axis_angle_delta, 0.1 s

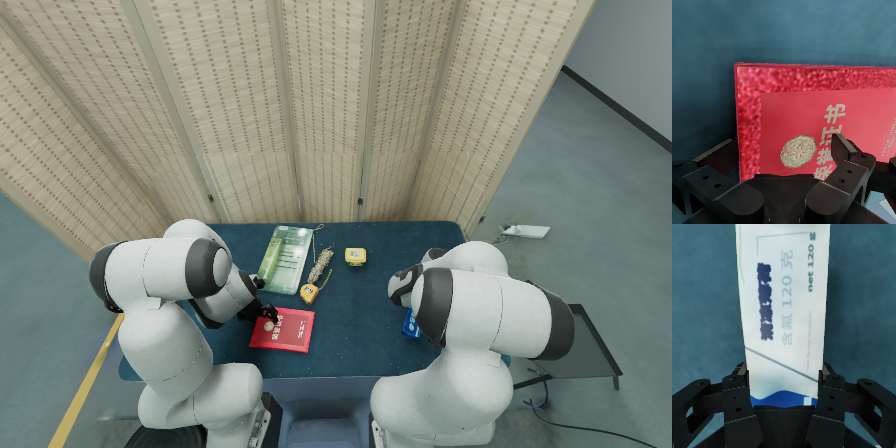R 360 -327 72, -3 -1 -100, -33 -94 2, 49. L 297 239 12, -18 -35 -92, 1 -94 35, 85. Camera -112 -48 1077, 65 3 -76, 6 -100 0

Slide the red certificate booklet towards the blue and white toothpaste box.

right position: -0.2 -4.1 0.7; rotation: 0.07 -0.16 0.99 9.2; gripper: 0.9
left position: -0.6 -1.5 0.1; rotation: 0.84 0.53 0.13 1.1
